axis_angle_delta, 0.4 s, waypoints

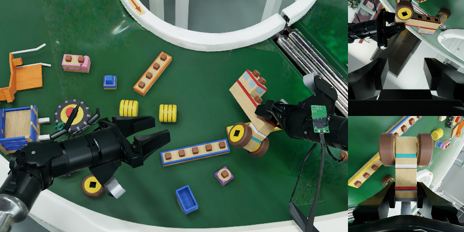R 461 -84 146, 40 63 -67, -3 74 67, 31. L 349 117 233, 57 -78 -25, 58 60 -55, 50. Camera 10 22 1019, 42 9 -90, 20 -98 0

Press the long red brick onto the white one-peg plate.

right position: 4.1 -9.5 -2.9; rotation: -0.83 -0.51 0.25 34.2; gripper: 0.0
left position: 0.0 0.0 -0.1; rotation: 0.91 0.10 -0.40 0.2; gripper: 5.1
